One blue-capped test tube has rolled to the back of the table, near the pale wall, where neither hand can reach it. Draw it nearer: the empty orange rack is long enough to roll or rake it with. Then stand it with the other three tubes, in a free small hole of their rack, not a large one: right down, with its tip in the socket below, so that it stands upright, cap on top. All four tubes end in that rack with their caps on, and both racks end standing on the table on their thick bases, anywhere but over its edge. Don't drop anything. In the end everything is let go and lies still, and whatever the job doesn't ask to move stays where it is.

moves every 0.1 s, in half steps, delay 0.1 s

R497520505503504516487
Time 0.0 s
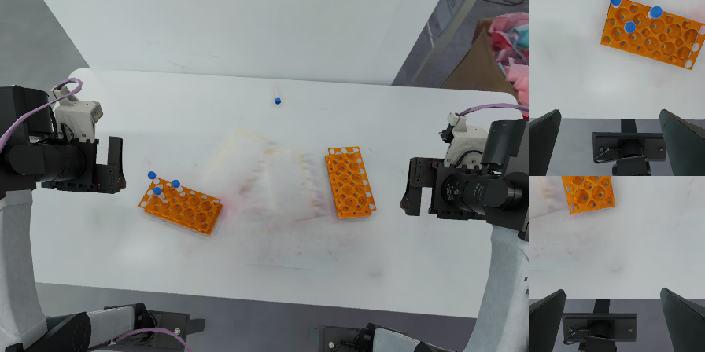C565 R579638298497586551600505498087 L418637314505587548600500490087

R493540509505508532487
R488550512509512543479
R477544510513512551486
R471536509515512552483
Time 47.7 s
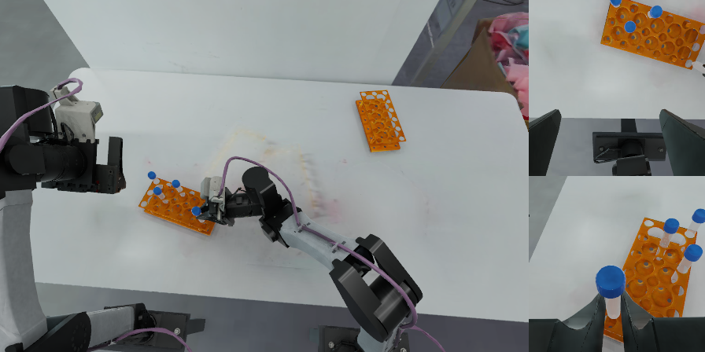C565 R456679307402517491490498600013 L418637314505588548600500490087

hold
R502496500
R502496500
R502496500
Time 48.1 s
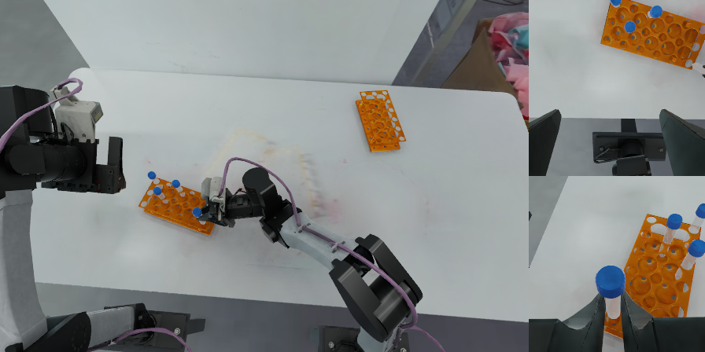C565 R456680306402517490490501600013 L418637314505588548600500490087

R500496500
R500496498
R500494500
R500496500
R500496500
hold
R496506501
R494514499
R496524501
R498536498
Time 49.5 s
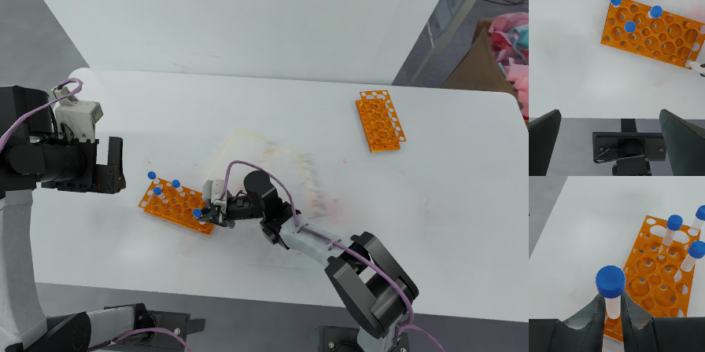C565 R456682306402515490490498599013 L418637314505588548600500490087

R498538498
R500538498495502495490
R498532498495500495490
R498524500495500497490
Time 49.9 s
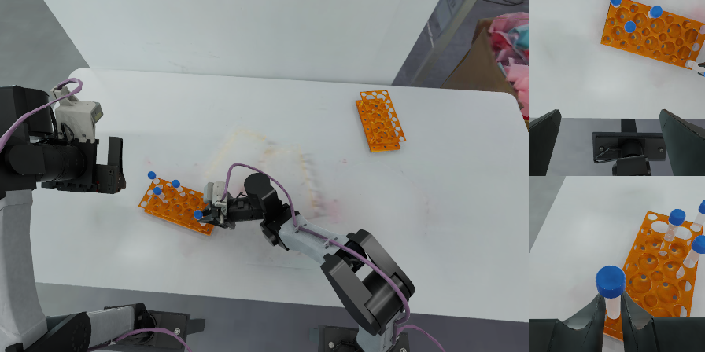C565 R456684306402515490490498599013 L418637314505588548600500490087

R498520500
R498518500
R498516500
R498514500
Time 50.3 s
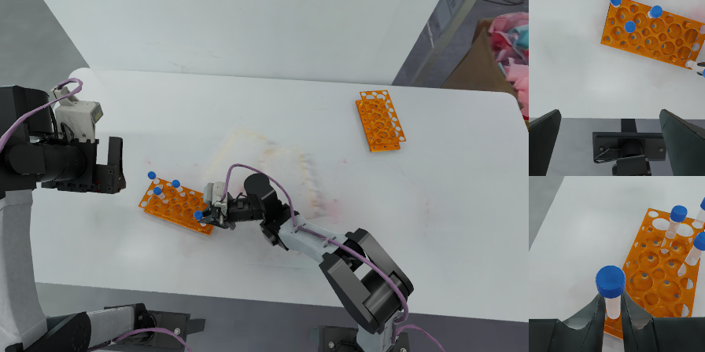C565 R456686306402516490490499600013 L418637314505588548600500490087

R498508500
hold
hold
hold
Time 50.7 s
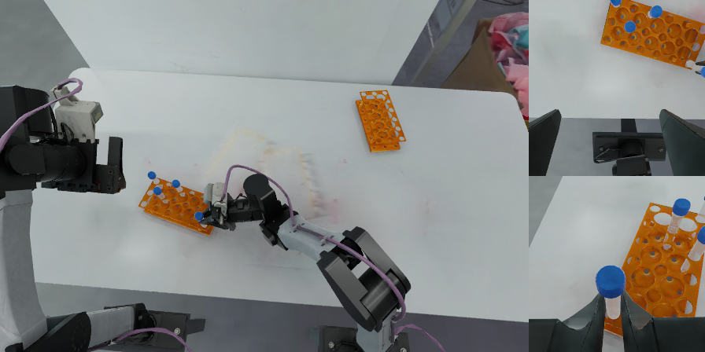C565 R456687306402516490490501600013 L418637314505588548600500490087

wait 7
R498508498
R498518498
R497530496
R501538496
R503532495
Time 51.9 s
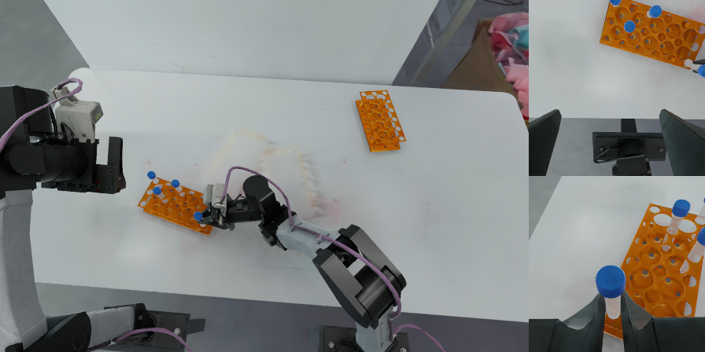C565 R455689306402515490490499599013 L418637314505588548600500490087

R507532495495502497490
R507530495
R507532493495502497490
R507534493495502495490
